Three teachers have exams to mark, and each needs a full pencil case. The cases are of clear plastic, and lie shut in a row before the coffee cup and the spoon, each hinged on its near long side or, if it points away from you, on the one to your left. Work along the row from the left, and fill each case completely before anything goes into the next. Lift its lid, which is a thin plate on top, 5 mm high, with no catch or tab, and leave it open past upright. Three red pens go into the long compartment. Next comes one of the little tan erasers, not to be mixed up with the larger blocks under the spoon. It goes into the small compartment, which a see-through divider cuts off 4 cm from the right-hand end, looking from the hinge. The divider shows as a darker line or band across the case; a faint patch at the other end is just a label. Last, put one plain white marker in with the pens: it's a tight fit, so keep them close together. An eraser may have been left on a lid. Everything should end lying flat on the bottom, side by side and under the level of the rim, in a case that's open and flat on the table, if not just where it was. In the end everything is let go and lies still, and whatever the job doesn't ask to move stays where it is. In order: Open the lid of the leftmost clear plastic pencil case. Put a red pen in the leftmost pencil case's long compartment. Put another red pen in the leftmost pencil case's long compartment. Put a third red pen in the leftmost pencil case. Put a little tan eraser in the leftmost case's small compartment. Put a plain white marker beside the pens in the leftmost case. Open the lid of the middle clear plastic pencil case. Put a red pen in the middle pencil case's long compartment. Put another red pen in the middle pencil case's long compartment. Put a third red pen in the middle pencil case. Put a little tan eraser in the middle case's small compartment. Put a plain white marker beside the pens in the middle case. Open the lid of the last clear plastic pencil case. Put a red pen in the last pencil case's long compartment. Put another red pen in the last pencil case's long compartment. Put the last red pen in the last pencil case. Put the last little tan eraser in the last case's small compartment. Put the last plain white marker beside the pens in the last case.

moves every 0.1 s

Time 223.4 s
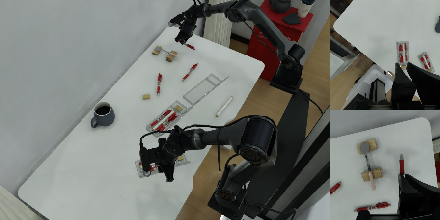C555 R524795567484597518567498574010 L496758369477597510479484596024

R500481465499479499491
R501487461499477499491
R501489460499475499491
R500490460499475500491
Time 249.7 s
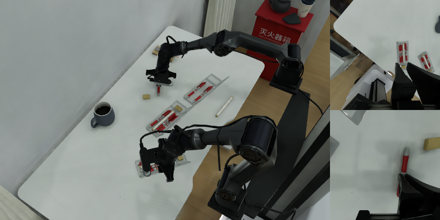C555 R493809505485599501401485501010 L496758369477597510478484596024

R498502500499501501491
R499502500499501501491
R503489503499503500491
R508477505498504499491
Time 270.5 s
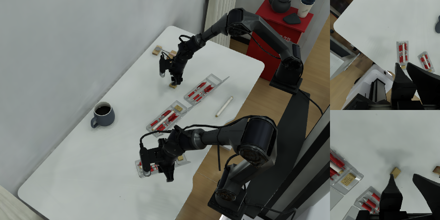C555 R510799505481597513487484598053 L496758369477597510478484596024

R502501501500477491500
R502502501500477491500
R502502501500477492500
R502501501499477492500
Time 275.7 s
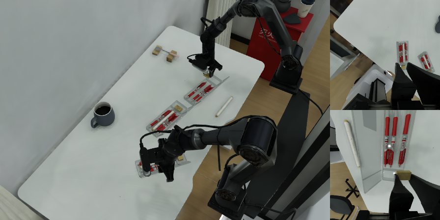C555 R554797512509599492425513565032 L496758369477597510478484596024

R519499505
R516500504499501499490
R514501503
R513502503499501498490
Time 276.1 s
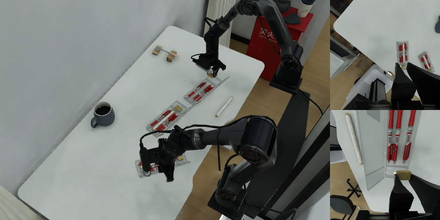C555 R559798512510599491426514566032 L496758369477597510478484596024

R513502503
R513502502
R514503502499501498490
R514503502
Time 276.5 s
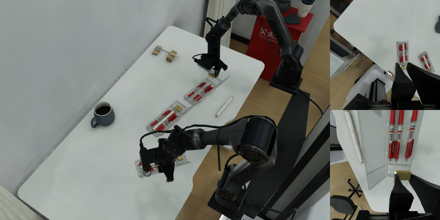C555 R561799513510599491427514567032 L496758369477597510478484596024

R511502502
R509501501
R507501501
R507501500
R507500500
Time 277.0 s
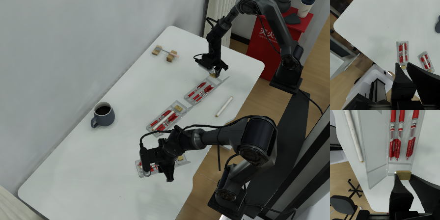C555 R562799513511599490428514568032 L496758369477597510478484596024

R506500500
R504500500
R502500500
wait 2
R499506498500501500490
R497511496
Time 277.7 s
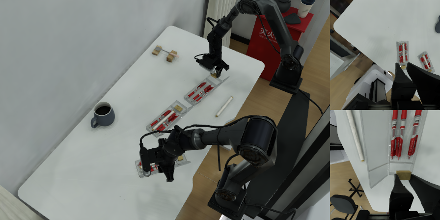C555 R563800513511599490428515567032 L496758369477597510478484596024

R496513496
R495514497
R493512498
R492511499
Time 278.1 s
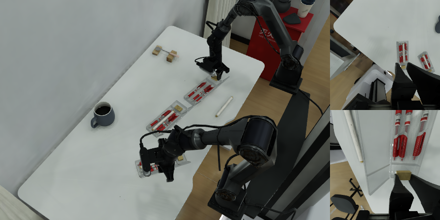C555 R564804512513599489428517567032 L496758369477597510478484596024

R491510499
R491507499
R491507500
R491508500
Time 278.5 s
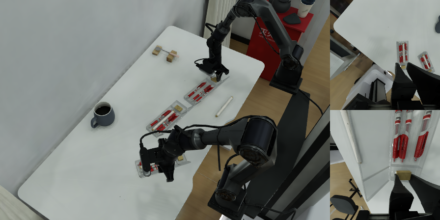C555 R564806512513599489428517567032 L496758369477597510478484596024

R491506500
R492504500
R492502500
R492502500
R492502500
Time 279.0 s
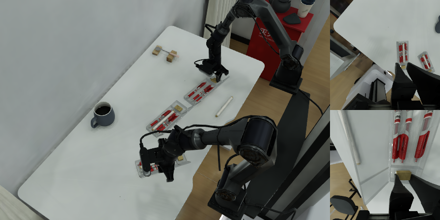C555 R563807512513599489428517568032 L496758369477597510478484596024

R492502500
R494501499
R497500499
R499500500
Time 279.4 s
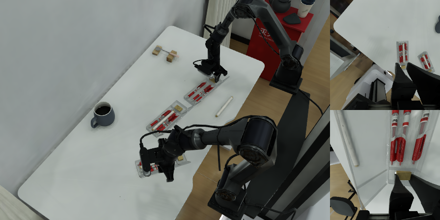C555 R562807512511599490428515568032 L496758369477597510478484596024

hold
hold
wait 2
R500500500500500500514
hold
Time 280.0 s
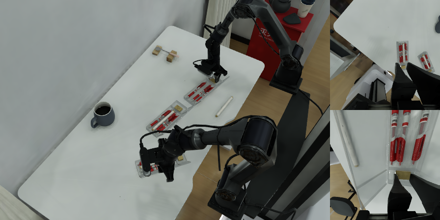C555 R562807512511599490428515568040 L496758369477597510478484596024

R500500500500500500496
R500500500500500500490
R500500500500500500495
hold
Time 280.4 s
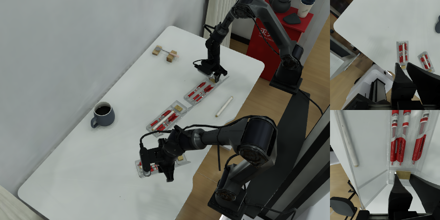C555 R562807512511599490428515568034 L496758369477597510478484596024

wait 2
R501496500
R502491501
R501482502
R501474502
R504465498
R506460494
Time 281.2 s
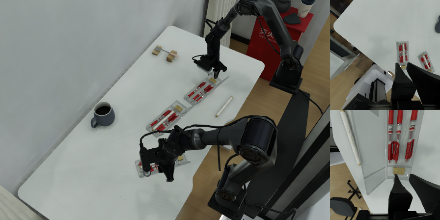C555 R560799513509599490428513569034 L496758369477597510478484596024

R509458489501499498500
R510459486502498498500
R512466479504497499500
R513472475506497500500
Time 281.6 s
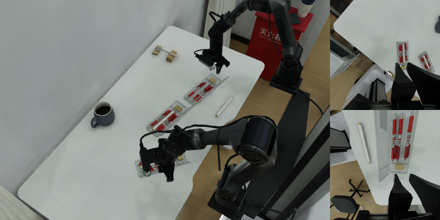C555 R561787508509599493428511569034 L496758369477597510478484596024

R515480468508497501500
R515485464509496502500
R514489462510496503500
R513490462510496503500
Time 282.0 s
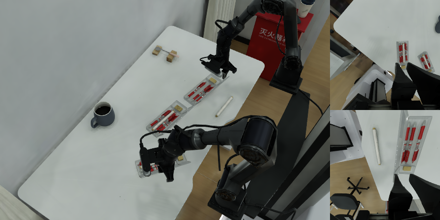C555 R566782495508600503425504566034 L496758369477597510478484596024

R512492463511496503491
R513494463511497503491
R513496463511497503500
R513497463511497503500
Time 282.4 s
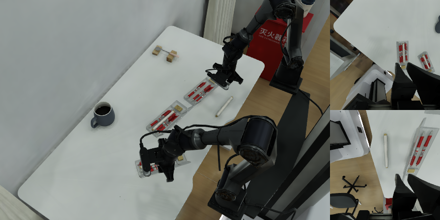C555 R570780482505599515423494563026 L496758369477597510478484596024

R513500467510497503500
R512504471509497503500
R510511480507498502500
R508518487506499501500
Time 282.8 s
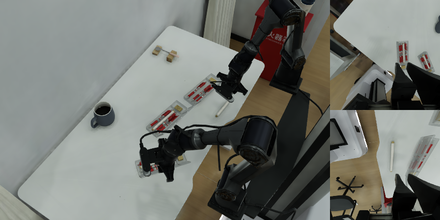C555 R571781472501597523422486561026 L496758369477597510478484596024

R506524496504499500500
R504528501
R503520503
R503518503
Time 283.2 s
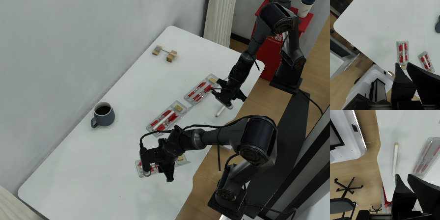C555 R572790470500597526422484560026 L496758369477597510478484596024

R503518503
R503518503
R502512503
R501510502
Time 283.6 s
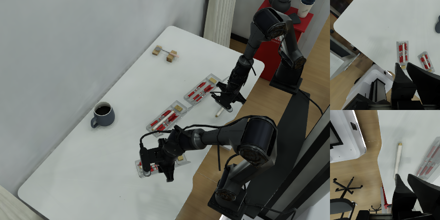C555 R572795471501596526421484560026 L496758369477597510478484596024

R501509502
R501510502
R500510502
R499509502
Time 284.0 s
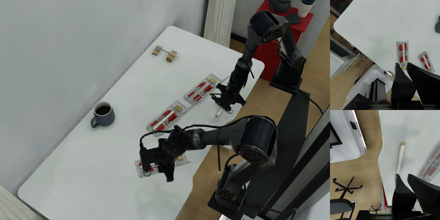C555 R573798471501596527421484560026 L496758369477597510478484596024

R499509501
R498507501
R499504501
R499502501
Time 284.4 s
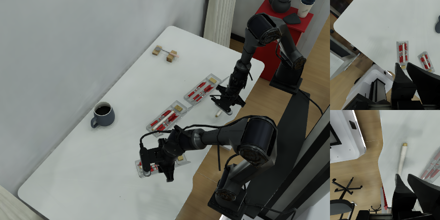C555 R573800471501596527421484560026 L496758369477597510478484596024

hold
hold
hold
R497513503500500500500
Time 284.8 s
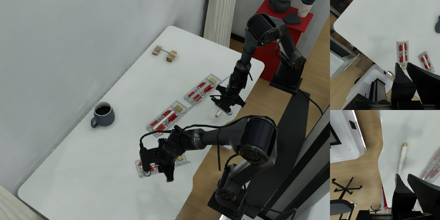C555 R573801471501596527421484559026 L496758369477597510478484596024

R495526505
R496525505
R497517503
R498509501
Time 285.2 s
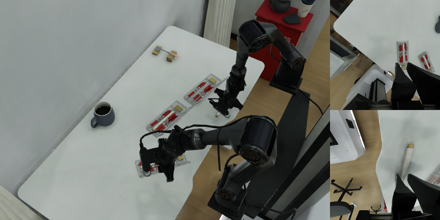C555 R572808472501596527421485560026 L496758369477597510478484596024

R498505501
R498503501
R499503501
R499503501
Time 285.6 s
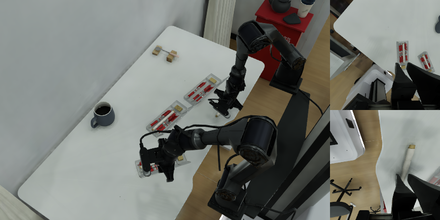C555 R572808472501596527421484559026 L496758369477597510478484596024

R498503501
R498503501500501500474
R499503501500501500474
R498502501500501500489
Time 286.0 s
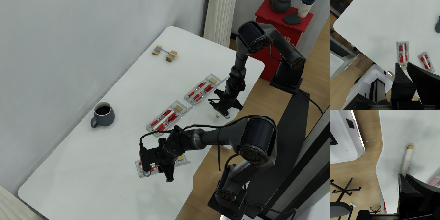C555 R572809472501596526421485559011 L496758369477597510478484596024

R499501501500501500490
R499501501500501500490
R499502501500501500490
R500487500
R502472499
R500461501499501499490
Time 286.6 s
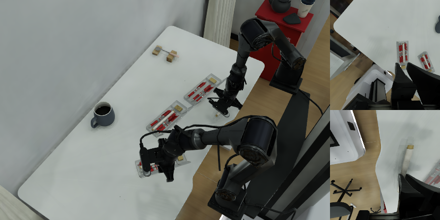C555 R570804471500597525421485560011 L496758369477597510478484596024

R499456505
R498457510499501496490
R496459513498502495490
R492464517497502493490
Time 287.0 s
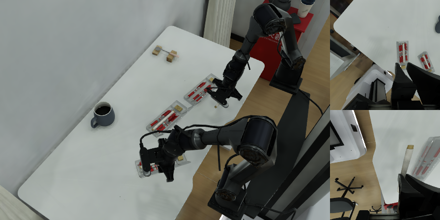C555 R568791474503597523422488561011 L496758369477597510478484596024

R485467517495502493490
R480469519494502493490
R479470520493502492490
R478473520493503492490
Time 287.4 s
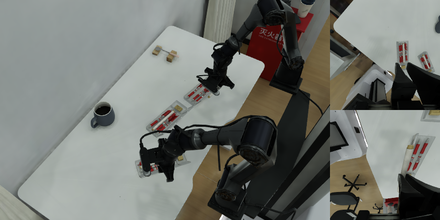C555 R560782481511598517424497565011 L496758369477597510478484596024

R478474520492503491490
R478476520492503491490
R479478521492502490490
R480481520492502490490
